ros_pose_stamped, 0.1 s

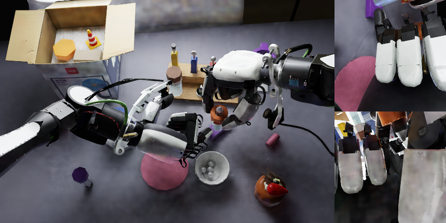R 467 -56 68, -58 65 -50, -75 -66 1, 32, tips 40 99 68, 43 42 73, 22 73 5, 37 71 -9, 48 71 -25. L 485 0 40, 52 -25 -82, -65 -73 -19, 87, tips 39 -130 73, 40 -17 78, 22 -72 11, 34 -72 -3, 47 -70 -18. Camera 136 -7 712, 47 7 -88, 1 -100 -8
right_pose: {position: {x: 0.4673, y: -0.0562, z: 0.0676}, orientation: {x: -0.787, y: 0.360, z: 0.459, w: 0.204}}
right_gripper: {position: 0.0318}
right_thumb: {thumb_x: 0.0398, thumb_y: 0.0993, thumb_z: 0.0681}
right_index: {index_x: 0.0430, index_y: 0.0421, index_z: 0.0734}
right_middle: {middle_x: 0.0221, middle_y: 0.0735, middle_z: 0.0047}
right_ring: {ring_x: 0.0367, ring_y: 0.0714, ring_z: -0.0091}
right_little: {little_x: 0.0484, little_y: 0.0705, little_z: -0.0253}
left_pose: {position: {x: 0.4848, y: -0.0001, z: 0.0400}, orientation: {x: 0.880, y: -0.366, z: 0.303, w: 0.017}}
left_gripper: {position: 0.0869}
left_thumb: {thumb_x: 0.0394, thumb_y: -0.1298, thumb_z: 0.0729}
left_index: {index_x: 0.0400, index_y: -0.0166, index_z: 0.0781}
left_middle: {middle_x: 0.0219, middle_y: -0.0723, middle_z: 0.0109}
left_ring: {ring_x: 0.0345, ring_y: -0.0717, ring_z: -0.0032}
left_little: {little_x: 0.0471, little_y: -0.0701, little_z: -0.0182}

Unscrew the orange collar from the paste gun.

right_pose: {position: {x: 0.4694, y: -0.0524, z: 0.0692}, orientation: {x: -0.810, y: 0.299, z: 0.474, w: 0.172}}
right_gripper: {position: 0.0224}
right_thumb: {thumb_x: 0.0398, thumb_y: 0.0995, thumb_z: 0.0682}
right_little: {little_x: 0.0483, little_y: 0.0705, little_z: -0.0254}
left_pose: {position: {x: 0.4838, y: 0.0010, z: 0.0379}, orientation: {x: 0.881, y: -0.367, z: 0.298, w: 0.010}}
left_gripper: {position: 0.0915}
left_thumb: {thumb_x: 0.0395, thumb_y: -0.1296, thumb_z: 0.0729}
left_ring: {ring_x: 0.0344, ring_y: -0.0717, ring_z: -0.0033}
